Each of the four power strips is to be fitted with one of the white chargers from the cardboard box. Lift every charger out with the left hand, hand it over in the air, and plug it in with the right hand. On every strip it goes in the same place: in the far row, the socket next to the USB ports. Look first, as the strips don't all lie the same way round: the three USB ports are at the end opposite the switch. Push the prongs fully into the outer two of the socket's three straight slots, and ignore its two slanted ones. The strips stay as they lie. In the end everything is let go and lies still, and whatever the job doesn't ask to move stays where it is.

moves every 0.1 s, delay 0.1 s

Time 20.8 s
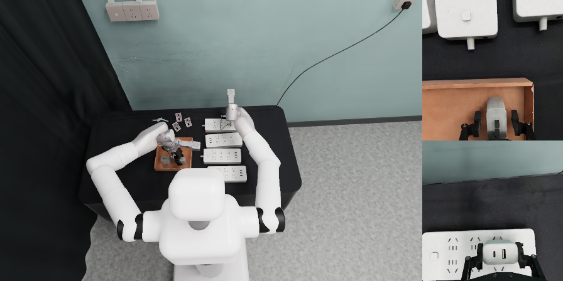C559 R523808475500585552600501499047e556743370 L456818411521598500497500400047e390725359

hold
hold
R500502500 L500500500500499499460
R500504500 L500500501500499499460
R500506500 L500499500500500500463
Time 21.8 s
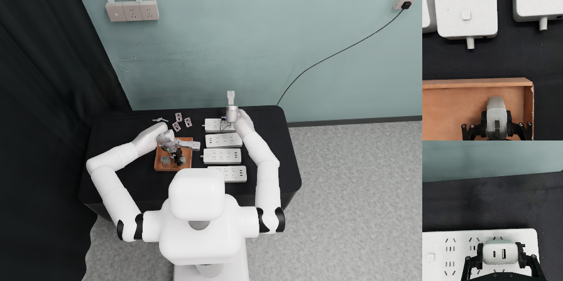C559 R523811475500585552600501499047e555744370 L455819411521598500497500400027e389725358

R501504498
R501504498
R500504498
R500504498
R501504498
R501503498
R500503498
R500503498
R500503498
R500503498
R500503498
R500503498
R500503498500500500523 L500495500
R500503498500500500523 L500490500
R500497497499499500521 L500477500500500498490
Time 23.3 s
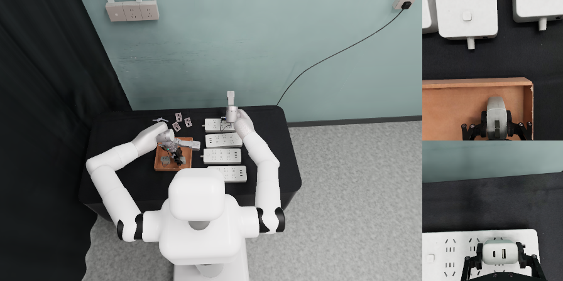C559 R523812475500585552600501499056e556744370 L455817411521598499497500400027e389724358

R500485499500499500506 L500467500501500496490
R500485501 L500476503502500497490
R498479497502500503500 L503474501502500493490
R497471491501500504500 L505466499502501489490
R495467484502499509500 L507464502503500485490
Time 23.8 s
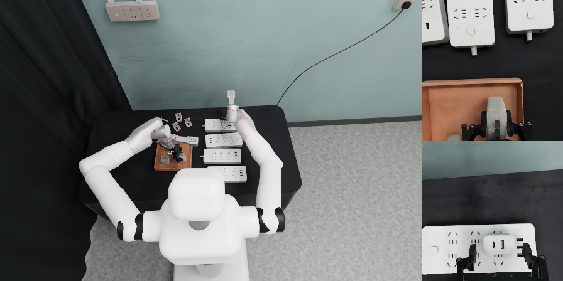C559 R523806472498586551600502499069e560745368 L457805411530595500496501400027e384720355

R492468479502498513500 L510472501503500482490
R494476474502497516500 L511481499503501480490
R492481471502497518500 L512485498503501480490
R492485469502497519500 L512487497503500481490
R491485469502497519500 L513487497503500481490
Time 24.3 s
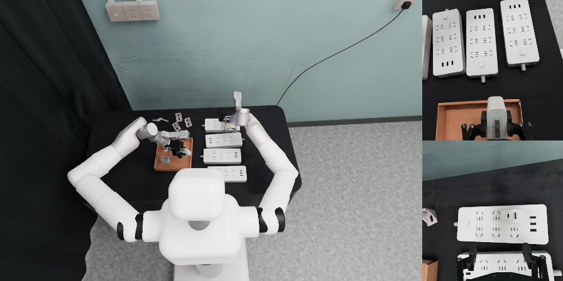C559 R519794460474581552596529504069e577750359 L463791411560580503495508400027e376723346

R493485469502498519500 L513487497503501481490
R493485469502498519500 L512487498502501481490
R493485469502497519500 L511488499502500481490
R493486469502497519500 L511488499503500481490
R493486469502497519500 L512488498503500481490
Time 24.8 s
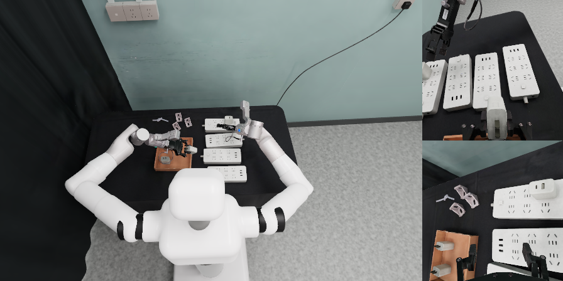C559 R513787444444564553579560510069e591755343 L471783409584553505497514401027e373729341

R493487468501497519500 L512488498502500481490
R493486468501498519500 L512488498502501481490
R493486468501498518500 L513488498502501481490e506522499
R492487467501497518500 L514488498502501481490e508524499
R492487468501497519500 L514488498502501481490
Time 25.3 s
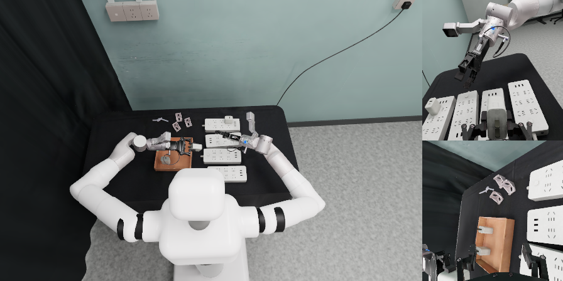C559 R508779428423539551553583516069e600757328 L478775409598520505501519402027e375737340

R493488468501497519500 L514488498502501481490
R493488468501497519500 L514488498502501481490
R493489470501498517500 L512491498502501484490
R494491475501498514500 L509494498501500488490
R494492480501498511500 L506495499501500491490
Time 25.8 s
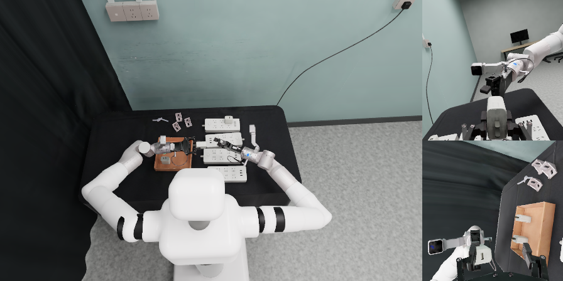C559 R503773413412509547521596520069e604758316 L484768407599488503506522403027e381747342

R497495490501499506500 L503498499500500495490
R497494491501499505500 L502499500500500498490
R497492491501499506500 L502498500500500498490
R497494490501499506500 L502497500500500497490
R498494492501500505500
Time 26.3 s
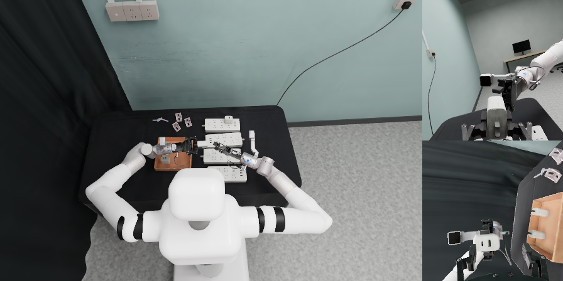C559 R501771406411498545508597521069e604759312 L486767407598481503507523403027e383749342

R498494494501500504500 L501499500500500498490
R498495496
R498495496501500503500
R498494494501499504500
R498494494501499503500
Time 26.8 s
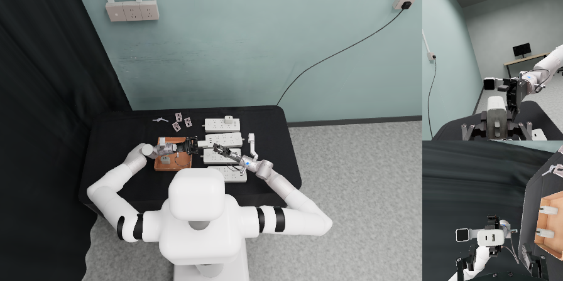C559 R501769403411491544501598522069e603760310 L486766407598479502507522403027e384750342

R498496497
R499497499
R500497500
R500497500
R499497501
R499497501
R500497501
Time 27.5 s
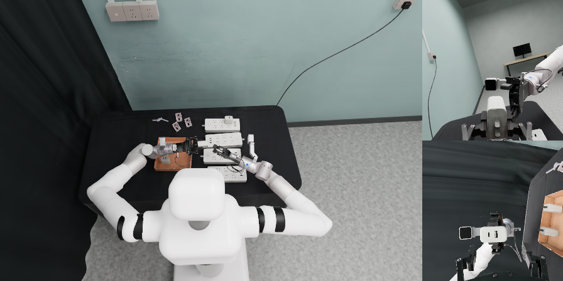C559 R500769402411490544499598522069e603760309 L486766407598479503507522403027e384750342

R500498500
hold
hold
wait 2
R495499501
R489497502
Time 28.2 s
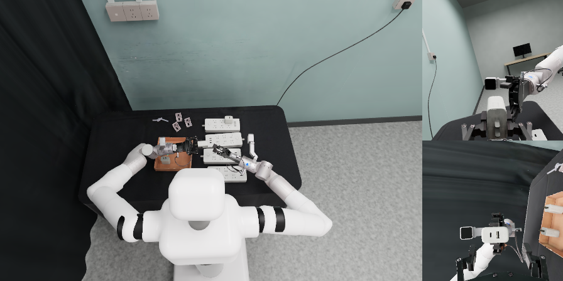C559 R500768402411490544500597522069e603760309 L486766407598479503507522403027e384750342

R483495503
R482496503
R484496503
R488497503
R491498503
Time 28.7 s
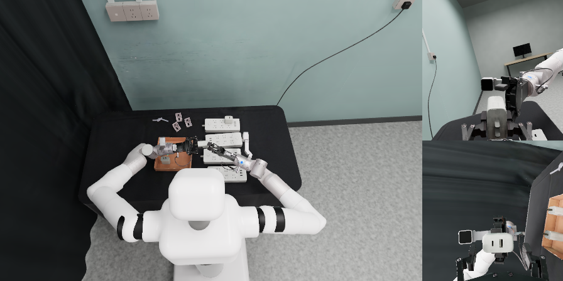C559 R493766404411490544500597523069e599764312 L486766407598479503507522403027e384750342

R493500503
R493501503
R493501503
R494501502
R495501502
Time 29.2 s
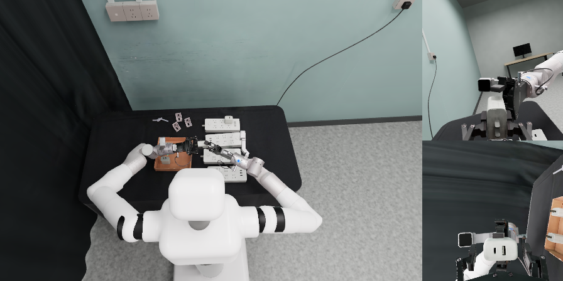C559 R489766406411489544500597523069e597766314 L486766407598479503507522403027e384750342

R496501502
R497501502
R499502501
hold
hold
